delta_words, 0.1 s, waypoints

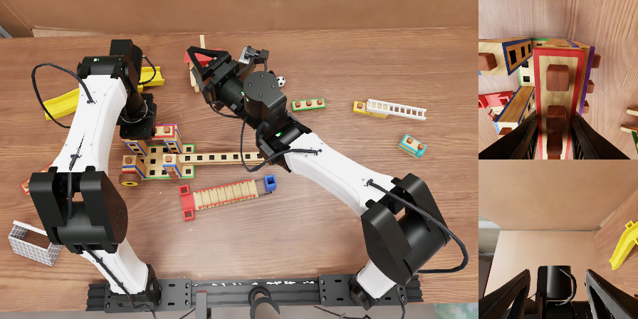R -90 561 408, -73 0 68, 0 100 0, 53. L -223 732 334, 1 100 1, -3 -1 100, 31. Camera 872, -1 94 34, 100 1 0

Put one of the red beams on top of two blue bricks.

R left 1 tipaway 0 open 1 L down 6 near 1 tipnear 1 close 31
